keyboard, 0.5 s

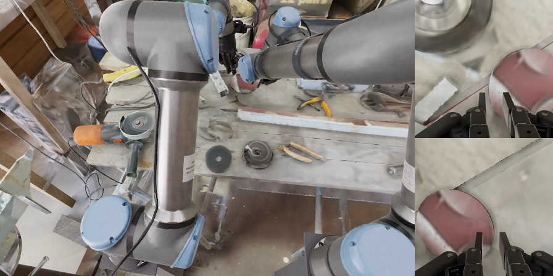R 157 726 736, -17 97 14, 78 22 -59, 21. L 61 725 811, 18 97 -14, 77 -22 -59, 21. Camera 764, -5 83 55, 100 6 0

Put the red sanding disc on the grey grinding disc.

R> a3 f8 w1 L> d3 f9 s2
